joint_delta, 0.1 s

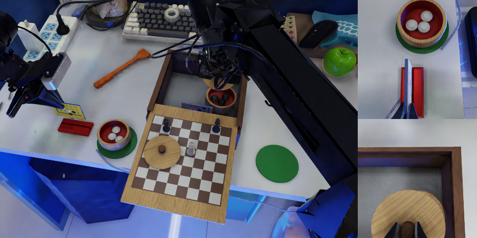R joints 31 140 144 -64 17 30, 530 -55 143, 53 -2 -85, -8 -100 -2, 13. L joints 8 133 120 -83 33 105, 441 282 92, -3 -57 -82, -100 5 0, 3. Camera 75 -28 605, 57 8 -82, 13 -99 0

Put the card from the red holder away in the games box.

R531499508556497478487 L500500500499500500497
